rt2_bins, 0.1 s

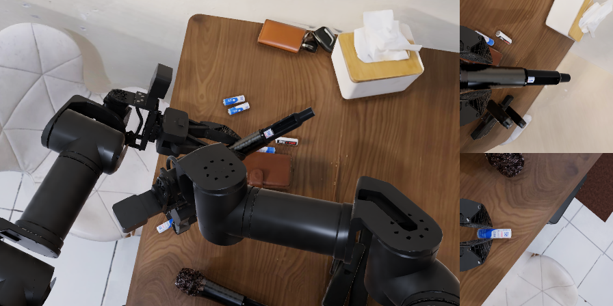R 345 100 38, -14 21 -97, 82 57 0, 14. L 486 -25 113, -7 -95 -31, -85 -10 51, 38. Camera 177 -31 1041, 31 3 -95, 8 -100 0

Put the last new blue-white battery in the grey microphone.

0 132 121 146 127 123 128 255 128 128 128 128 128 128 255
